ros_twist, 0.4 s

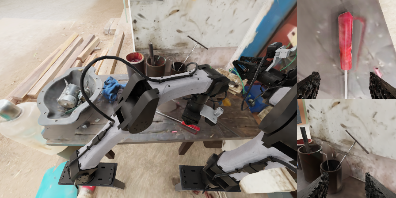R 367 -355 275, 82 58 0, 58 -82 0, 45. L 228 -184 66, -1 2 -100, -90 43 2, 58. Camera -67 -17 575, 62 4 -78, 4 -100 -2

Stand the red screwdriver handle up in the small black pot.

right_twist: {linear: {x: 0.000, y: 0.000, z: 0.000}, angular: {x: 0.00, y: 0.00, z: 0.00}}
right_gripper: {position: 0.046}
left_twist: {linear: {x: 0.000, y: 0.006, z: -0.096}, angular: {x: 0.01, y: 0.00, z: 0.02}}
left_gripper: {position: 0.060}
